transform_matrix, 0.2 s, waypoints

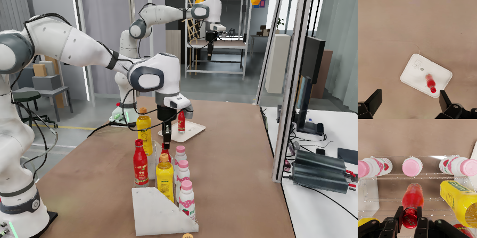R 487 -269 289, -3 -1 -100, 28 -96 0, 26. L 574 525 493, -4 -4 -100, 4 -100 4, 88. Camera 712 -1128 778, -18 90 -39, 98 20 0
right matrix: 0.958 0.284 -0.027 0.487 0.284 -0.959 -0.013 -0.269 -0.030 0.005 -1.000 0.289; gripper: 0.026
left matrix: 0.998 0.045 -0.044 0.574 0.043 -0.998 -0.043 0.525 -0.046 0.041 -0.998 0.493; gripper: 0.088

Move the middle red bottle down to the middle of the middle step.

right matrix: 0.960 0.280 -0.006 0.486 0.280 -0.960 -0.001 -0.269 -0.006 0.000 -1.000 0.277; gripper: 0.055
